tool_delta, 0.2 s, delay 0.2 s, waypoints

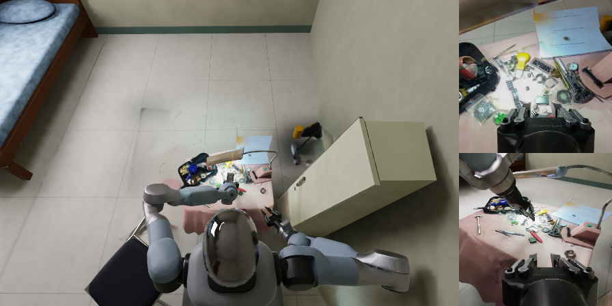R 173 1300 427, -43 53 73, 85 -5 53, 26. L 1 1375 628, 7 82 57, 99 1 -14, 38. Camera 1435, -1 85 52, 100 1 0

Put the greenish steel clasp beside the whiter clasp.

R499500500500500500501 L491504454499500500501
